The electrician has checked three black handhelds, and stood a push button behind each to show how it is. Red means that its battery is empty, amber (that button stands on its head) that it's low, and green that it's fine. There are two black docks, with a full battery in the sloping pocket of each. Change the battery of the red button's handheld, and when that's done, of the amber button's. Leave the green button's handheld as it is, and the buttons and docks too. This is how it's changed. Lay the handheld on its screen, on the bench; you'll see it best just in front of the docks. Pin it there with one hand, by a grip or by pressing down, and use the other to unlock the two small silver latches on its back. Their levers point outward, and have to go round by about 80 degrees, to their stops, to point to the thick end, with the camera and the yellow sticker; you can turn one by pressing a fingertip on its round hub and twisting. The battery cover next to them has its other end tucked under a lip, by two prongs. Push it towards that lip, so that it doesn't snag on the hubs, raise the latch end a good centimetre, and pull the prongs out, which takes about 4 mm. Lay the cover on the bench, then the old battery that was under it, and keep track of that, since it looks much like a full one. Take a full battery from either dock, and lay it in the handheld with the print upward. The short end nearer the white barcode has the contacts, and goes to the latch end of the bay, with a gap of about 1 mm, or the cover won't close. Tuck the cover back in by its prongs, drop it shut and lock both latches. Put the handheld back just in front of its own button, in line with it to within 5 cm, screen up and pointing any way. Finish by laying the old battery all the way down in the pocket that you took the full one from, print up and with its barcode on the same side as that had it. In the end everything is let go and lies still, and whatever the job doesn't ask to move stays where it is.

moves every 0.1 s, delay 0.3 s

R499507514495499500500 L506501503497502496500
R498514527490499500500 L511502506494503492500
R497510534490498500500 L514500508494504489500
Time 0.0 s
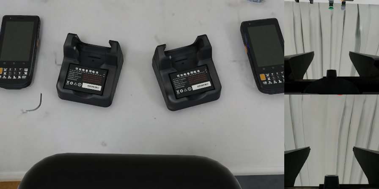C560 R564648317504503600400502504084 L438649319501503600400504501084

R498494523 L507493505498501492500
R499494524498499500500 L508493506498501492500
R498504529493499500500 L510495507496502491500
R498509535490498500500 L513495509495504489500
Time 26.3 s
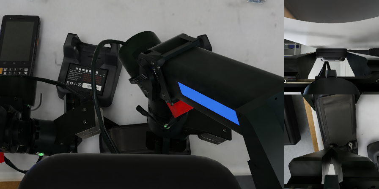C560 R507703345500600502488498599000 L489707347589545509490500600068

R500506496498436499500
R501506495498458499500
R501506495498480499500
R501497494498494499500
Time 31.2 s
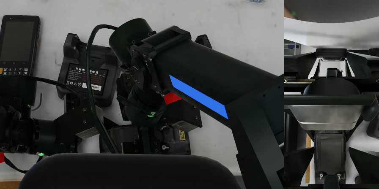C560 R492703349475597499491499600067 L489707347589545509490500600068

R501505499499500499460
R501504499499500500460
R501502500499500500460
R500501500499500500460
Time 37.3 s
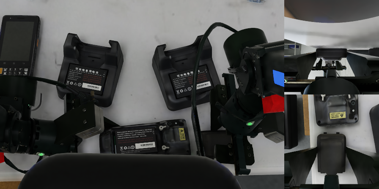C560 R529709349475597500499500600055 L489707347589545509490500600068

R501499500500500499513
R500480500500500499509
R498461500
R484462501500499497500
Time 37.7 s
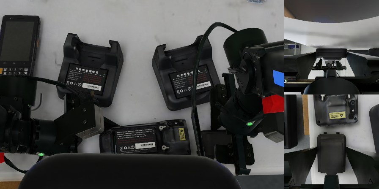C560 R529709349476597500499500600065 L489707347589545509490500600068

R471477499500498494500
R470491495498498494500
R471496497498499494494
R470499499499500492494
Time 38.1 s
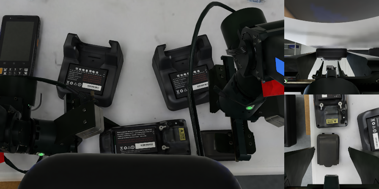C560 R524697350479598502496497600066 L489707347589545509490500600068

R464500499499500491500
R474500497499500494500
R480501498499501495500
R482501500499501494500
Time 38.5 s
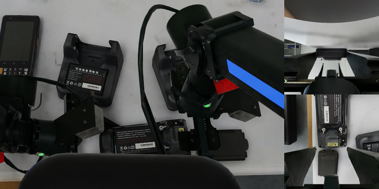C560 R510696350488599502492497600060 L489707347589545509490500600068

R478501499499500494500
R480501496498499495500
R487500497499500496500
R491500499499501496500
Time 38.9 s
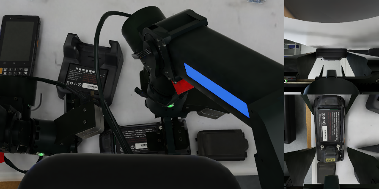C560 R502696350494600502490497599060 L489707347589545509490500600068

R495500499499501497500
R497504498
R498507497
R498508498
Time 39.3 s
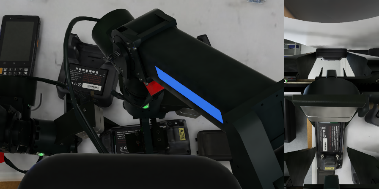C560 R497696350498600502489497599060 L489707347589545509490500600068

R497508499
R497508499500501499500
R498506499
R499504499
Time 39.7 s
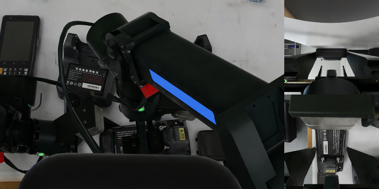C560 R496698349498600502489498599060 L489707347589545509490500600068

R500502499
R500502499
R500502499
hold
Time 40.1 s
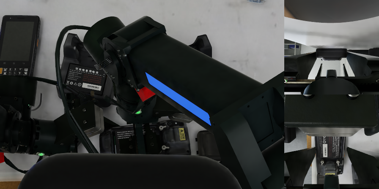C560 R496700349499600502490498599060 L489707347589545509490500600068

hold
hold
hold
hold
R501504499499500499500
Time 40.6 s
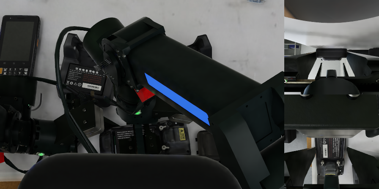C560 R496700349499600502490498599060 L489707347589545509490500600068

R501508500
R501510499
R500510500
R500509501
R500508501
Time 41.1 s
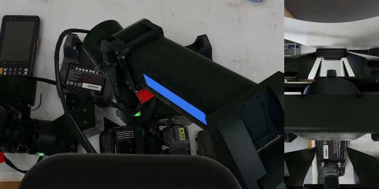C560 R496702349500600501490499600060 L489707347589545509490500600068

R500504500
R500502500
hold
hold
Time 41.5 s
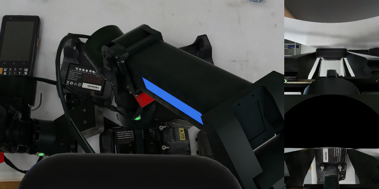C560 R496705349500600501490499600060 L489707347589545509490500600068

R500501501500500501460
R500501500500500500460
R500500500499500500460
R500500500499500500460
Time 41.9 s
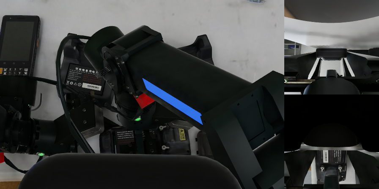C560 R496705349500600501490499600047 L489707347589545509490500600068

R500500500500499500460
R500500500500500501460
R500491500
R499482499
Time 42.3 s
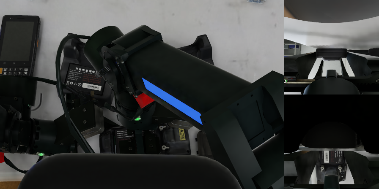C560 R496705349500600501490499600046 L489707347589545509490500600068

R511475499
R523471500
R535481501
R539492501
R538498501500498500490
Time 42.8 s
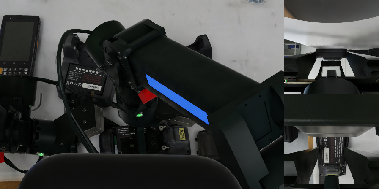C560 R499698349500600501491499600046 L489707347589545509490500600068

R536497503
R536496503
R536496503
R536496503
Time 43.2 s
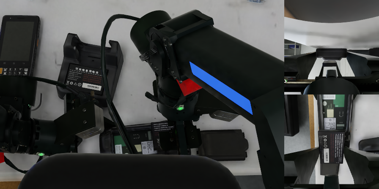C560 R515698348501600499491501600046 L489707347589545509490500600068

R536496503502499500490
R536496503
R537497503
R538497503
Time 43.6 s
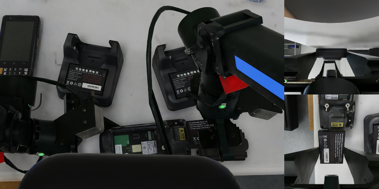C560 R529698349500600499492501600046 L489707347589545509490500600068

R538497503
R536499504
R532502503
R527502503
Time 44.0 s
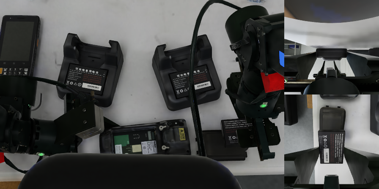C560 R543699350500600499492501600046 L489707347589545509490500600068

R515500503
R506505503
R501510502
R501512502
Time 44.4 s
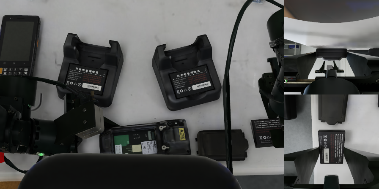C560 R554700350500600500492500600046 L489707347589545509490500600068

R501510502
R501508502
R500507502
R500504502
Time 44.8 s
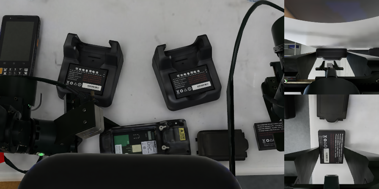C560 R554704350500600500491500600046 L489707347589545509490500600068

R500504502
R500505502
R501506502
R501503502
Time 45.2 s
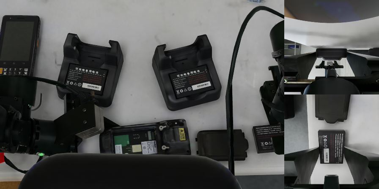C560 R554707350500600500491500600046 L489707347589545509490500600068

hold
hold
hold
R500498501500499500514
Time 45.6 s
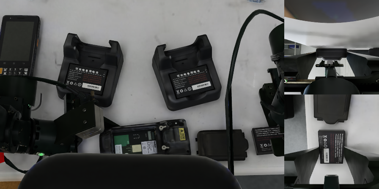C560 R554708351500600500491500600046 L489707347589545509490500600068

R500498500500500500511
R496481502500499500509
R493465504
R479458513504497500500
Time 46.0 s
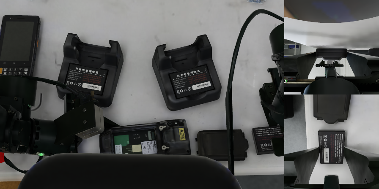C560 R555708351500600500490500600055 L489707347589545509490500600068

R466463519507495501500
R462474520507495501500
R467480519506496501500
R473484517505497501500
